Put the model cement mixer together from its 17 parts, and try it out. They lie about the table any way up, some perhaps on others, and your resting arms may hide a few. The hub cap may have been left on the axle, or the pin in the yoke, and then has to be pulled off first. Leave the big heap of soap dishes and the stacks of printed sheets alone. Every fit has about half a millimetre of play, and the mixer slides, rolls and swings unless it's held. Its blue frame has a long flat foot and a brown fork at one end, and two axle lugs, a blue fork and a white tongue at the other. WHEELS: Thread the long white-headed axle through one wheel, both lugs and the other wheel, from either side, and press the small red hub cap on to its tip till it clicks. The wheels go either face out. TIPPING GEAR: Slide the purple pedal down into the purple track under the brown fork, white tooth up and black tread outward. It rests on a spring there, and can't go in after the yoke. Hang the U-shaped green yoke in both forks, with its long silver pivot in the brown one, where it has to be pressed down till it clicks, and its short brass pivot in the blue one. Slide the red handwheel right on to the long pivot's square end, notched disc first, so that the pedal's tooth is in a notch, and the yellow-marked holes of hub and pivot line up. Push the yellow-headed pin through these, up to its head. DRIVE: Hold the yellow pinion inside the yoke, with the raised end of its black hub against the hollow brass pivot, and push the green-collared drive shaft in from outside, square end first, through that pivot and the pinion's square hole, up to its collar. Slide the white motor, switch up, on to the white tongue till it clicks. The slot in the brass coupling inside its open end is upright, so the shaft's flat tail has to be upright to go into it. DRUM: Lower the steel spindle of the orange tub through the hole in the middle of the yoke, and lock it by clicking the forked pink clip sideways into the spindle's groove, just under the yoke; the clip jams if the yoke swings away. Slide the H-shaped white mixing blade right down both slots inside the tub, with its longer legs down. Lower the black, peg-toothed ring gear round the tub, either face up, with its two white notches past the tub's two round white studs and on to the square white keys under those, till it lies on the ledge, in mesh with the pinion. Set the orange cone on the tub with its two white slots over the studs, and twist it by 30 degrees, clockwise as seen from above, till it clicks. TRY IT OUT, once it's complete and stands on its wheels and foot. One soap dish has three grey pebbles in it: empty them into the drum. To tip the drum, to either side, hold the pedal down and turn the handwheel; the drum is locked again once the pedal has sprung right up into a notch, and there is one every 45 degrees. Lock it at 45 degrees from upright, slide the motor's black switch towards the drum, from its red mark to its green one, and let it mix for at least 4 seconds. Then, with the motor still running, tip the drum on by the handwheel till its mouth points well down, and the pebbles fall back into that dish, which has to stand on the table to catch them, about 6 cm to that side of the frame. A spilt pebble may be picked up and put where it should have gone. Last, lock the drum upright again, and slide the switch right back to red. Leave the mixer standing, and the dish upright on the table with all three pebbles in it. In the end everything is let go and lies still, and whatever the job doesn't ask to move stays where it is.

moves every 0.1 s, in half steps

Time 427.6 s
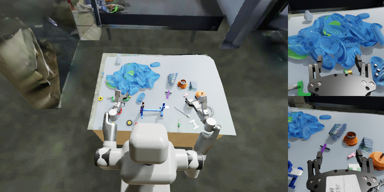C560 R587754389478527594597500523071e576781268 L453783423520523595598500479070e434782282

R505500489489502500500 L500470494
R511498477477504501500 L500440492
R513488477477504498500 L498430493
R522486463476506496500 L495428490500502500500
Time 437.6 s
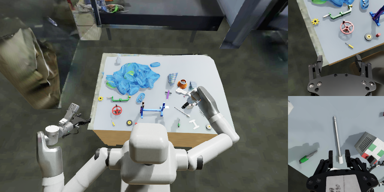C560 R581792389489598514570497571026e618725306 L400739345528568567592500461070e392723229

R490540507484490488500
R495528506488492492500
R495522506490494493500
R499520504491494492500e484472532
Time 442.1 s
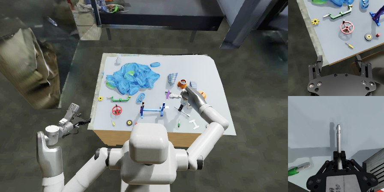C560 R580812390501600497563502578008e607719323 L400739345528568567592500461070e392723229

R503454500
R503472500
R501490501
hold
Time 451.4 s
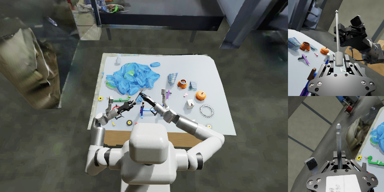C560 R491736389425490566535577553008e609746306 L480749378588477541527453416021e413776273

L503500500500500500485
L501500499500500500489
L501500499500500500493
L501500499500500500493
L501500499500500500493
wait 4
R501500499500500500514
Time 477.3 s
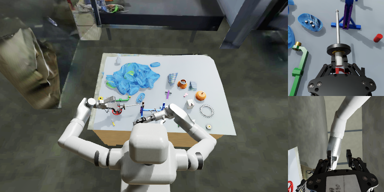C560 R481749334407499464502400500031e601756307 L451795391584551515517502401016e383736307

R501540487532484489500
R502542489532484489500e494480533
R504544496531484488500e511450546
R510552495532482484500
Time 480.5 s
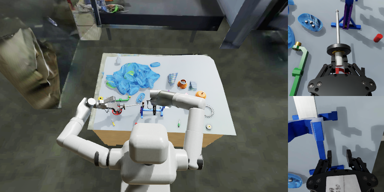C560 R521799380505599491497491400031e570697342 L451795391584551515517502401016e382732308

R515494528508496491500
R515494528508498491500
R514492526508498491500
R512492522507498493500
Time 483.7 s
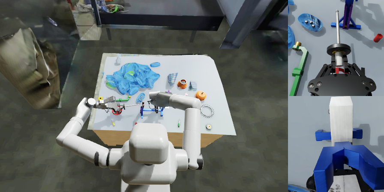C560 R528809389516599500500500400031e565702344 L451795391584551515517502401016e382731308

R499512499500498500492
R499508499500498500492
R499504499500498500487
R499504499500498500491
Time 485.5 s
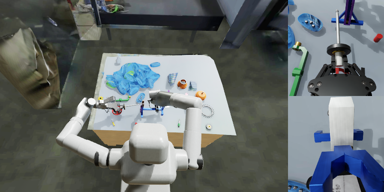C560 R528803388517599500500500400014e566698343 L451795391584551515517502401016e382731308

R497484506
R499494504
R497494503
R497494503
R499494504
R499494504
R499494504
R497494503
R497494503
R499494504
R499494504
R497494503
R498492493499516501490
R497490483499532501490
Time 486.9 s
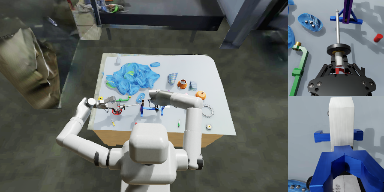C560 R528802387517599499492500400014e567698343 L451795391584551515517502401016e382731308

R495490479500538503490
R494492475499538504490
R492492476496538504490e514504497
R492492479496538504490e504490498
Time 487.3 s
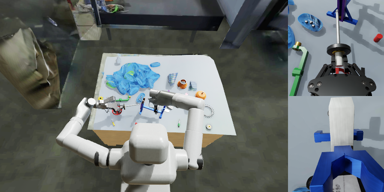C560 R527801382513599492465497406014e570699342 L451795391584551515517502401016e382731308

R497488486499538501490
R498488487501538501490
R498488487500536500490
R501488487500536500490e489464495
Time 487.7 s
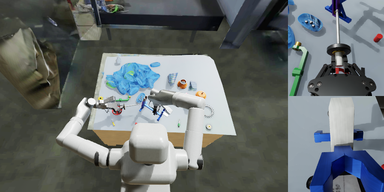C560 R525800378508599487440495420014e569695342 L451795391584551515517502401016e382731308

R501490490500538500490
R500490492500538500490
R497490492500538500490
R497490492500536500490
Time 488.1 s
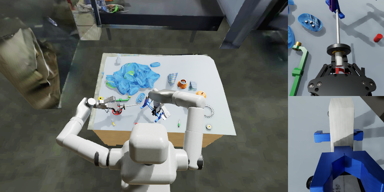C560 R524799374503599483420493441014e567689340 L451795391584551515517502401016e382731308

R500490494500536500490e507482493
R498492493500538500490e518492492
R494494492500540503490
R493494490500538503490 Le500490506
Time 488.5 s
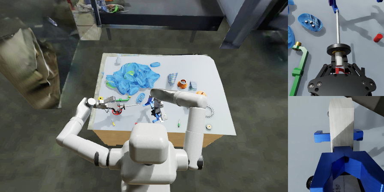C560 R523798372498598482407491465014e569686339 L451795391585551515517502401016e382731308

R498492496500538500490e525496494 Le500490506
R497492494500538500490e538508495
R490494493499538504490
R487494490499538504490
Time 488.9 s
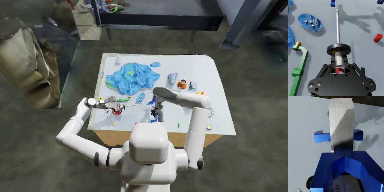C560 R522797370492598483401491493014e574686338 L451795391584551515516502401016e382730309

R493494496500538503490e539512493
R497494497500538503490e551524493
R487494493497540506490
R486494492497538506490
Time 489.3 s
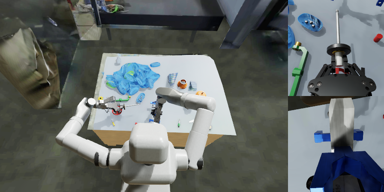C560 R521797369486598484403490521014e580689337 L451795391584551515517502401016e382730309

R490494499499538504490e538522492
R493494502500538503490e544528492
R486496498497540506490
R484496496497538503490
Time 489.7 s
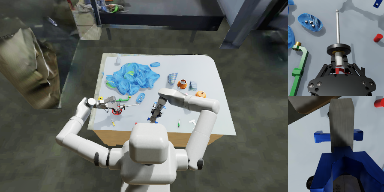C560 R520797368481597488413489548014e587692335 L451795391584551515517502401016e382730309

R490496502500538503490
R490496502499538504490e528518491
R494496503500522503490e522518494
R493496502500506503490
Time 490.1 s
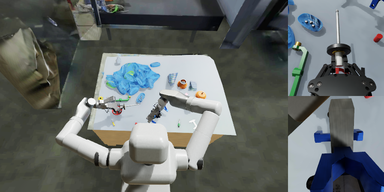C560 R519797368478597491424489564014e590694334 L451795391584551515517502401016e382730309

R494496500
R497496503
R497496503
R497496503
R497496503
R497496503
R499496504
R499498504
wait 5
R496500502499516501490
R493500502499532501490
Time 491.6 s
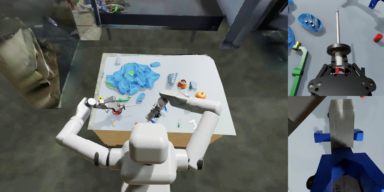C560 R518796369476597493430488570014e590694334 L451795391584551515517502401016e382730309

R494502500499538501490
R494502497497538503490
R493502499497538503490
R494504500497538503490
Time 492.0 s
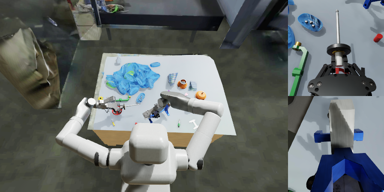C560 R516796370474596499453488587014e593696333 L451795391584551515517502401016e382730309

R494504500497536503490e517526497
R494504500496538502490e517530497
R490504502497538503490
R490506502497538503490
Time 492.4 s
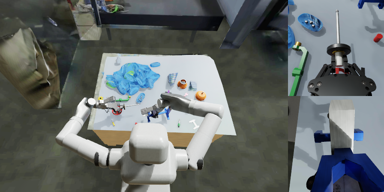C560 R515797372473596506479488597014e595700332 L451795391584551515517502401016e382730309

R493506502497538503490
R494506503496538502490
R493506504496536502490
R492506506497536503490
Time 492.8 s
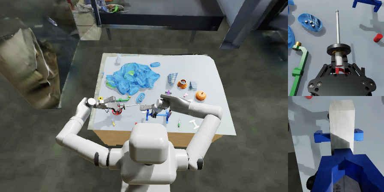C560 R514798374474596512507490599014e597706332 L451795391584551515517502401016e382730309

R493508507497538503490
R493508504496538504490
R492508506496538504490
R495508509497538503490
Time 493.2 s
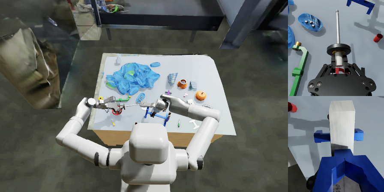C560 R514798376477596518535491593014e597716332 L451795391584551515517502401016e382730309

R493510510497538503490e493538502
R492510509496538504490e489524503
R495508511497536503490 Le500490506
R495510514497536503490 Le500490506
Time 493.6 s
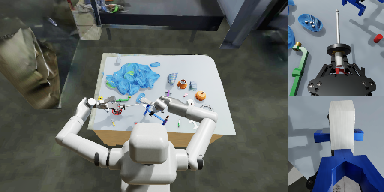C560 R513800379481596522560494580014e595721332 L451795391585551515517502401016e382729309

R493510513497538503490
R493510513497538503490e479486516
R493510516497536503490e478480518
R501508523499536499490
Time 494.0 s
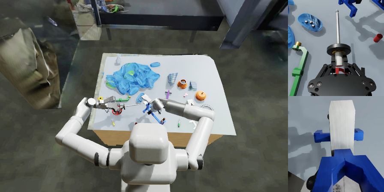C560 R512802383485596525580497560014e592721334 L451795391584551515517502401016e382729310

R501510523497538500490 L511516502
R498512517499538501490 L521530504
R498512514499534501490 L531544499
R496510510497526503490 L530542501
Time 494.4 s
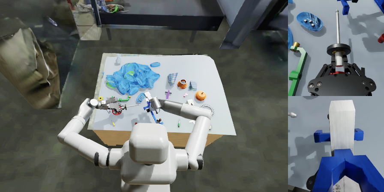C560 R512803387491596527593498538014e588723336 L454801392584551516517502401016e384731312

R496508510499520501490 L525538499
R499506507497514500490e490518502 L518524498
R496506504499512501490e492518500 L516522498
R496506504499512501490 L514520500
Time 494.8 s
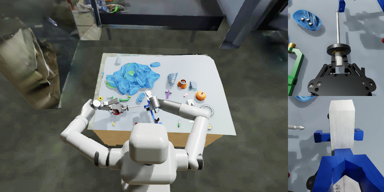C560 R513804389494596528596498527014e586725337 L457805393584551516517502401016e386734314

R496506504499510501490 L514518497
R497506503499510501490 L513516498
R499506501499510501490 L511516500
R496506502499508501490 L511516497
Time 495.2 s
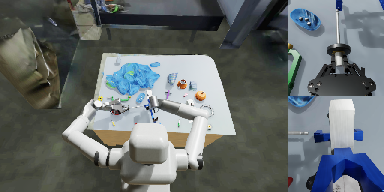C560 R512804391495596528598499520014e585726337 L459808393584551516517502401016e387735315

R497506503499508501490 L511514497
R497506500499506499490 L508512497
R499504499 L506508497
R497504497 L503504497
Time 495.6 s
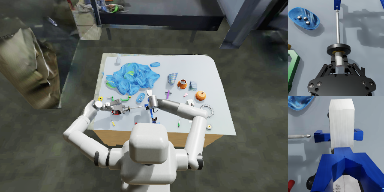C560 R512805391497596527599499516014e584726338 L460809393584551516517502401016e388736315

R498504496 L504502498
R498504496 L504502498
R498504496 L503502497
R498504496 L503502497
R498504496 L503502497
R498504496 L503502497
R500504497 L503502497
R500504497
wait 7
R499504499
R500508497499500501490
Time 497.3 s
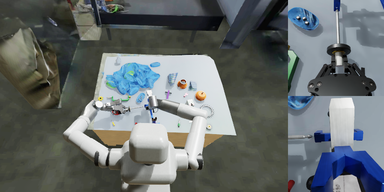C560 R512806391496596527599499517014e584726338 L461810392584551515517502401016e388736315

R501508499
R501504501
R503500503
R503498503
hold
R503498503
R503498503
R503498503
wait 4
L496504499499500501490
L494506497494500503490
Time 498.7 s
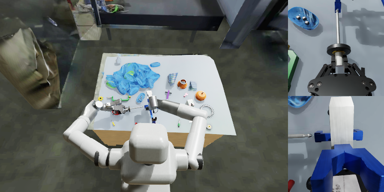C560 R512807390496596526599500517014e584727337 L460810392584552515517501401016e388736315

L496504496
hold
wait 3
L503498503
L507500504
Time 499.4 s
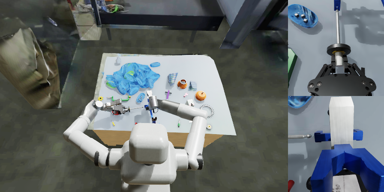C560 R512806390496596526599500517014e584727337 L460810392584553514517499401016e388736316

L514500505
L517500505
L511500502
L510500501
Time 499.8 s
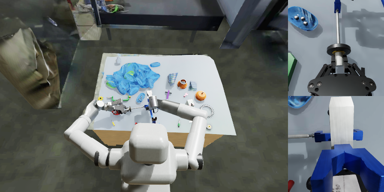C560 R512806390496596526599500517014e584727337 L463810393584553514517499401016e389736317

L513500504
L517500502
L519498504
L513498504
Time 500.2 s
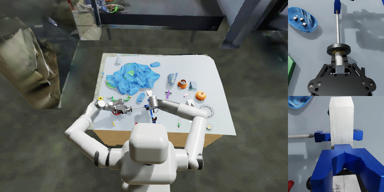C560 R512806391496596527599500516014e584727337 L465811393583553514517499401016e390737317

L509496503
L504496501
L504496501
L503496503
L501496501
L501496501
L501496501
L501496501
L501496501
L501498501
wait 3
L520498505
L538498506
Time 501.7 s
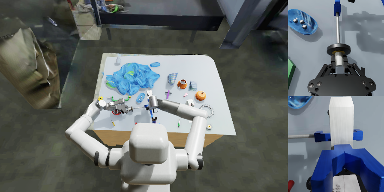C560 R512806391496596527599500516014e584727337 L467810393584553514517499401016e390737318

L548498507
L541500506
L531500505
L524502504
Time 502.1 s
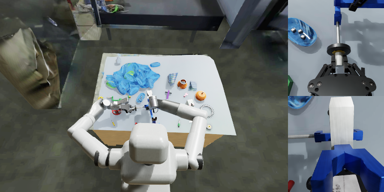C560 R512806391496596527599500516014e584727337 L475810395584553514517499401016e393738320

L521502504
L520502502
L517502502
L517502502
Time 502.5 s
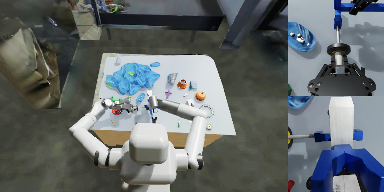C560 R512806391496596527599500516014e584727337 L478810395584553514517499401016e394739321

L513502501
L510502501
L511500502
L510500501
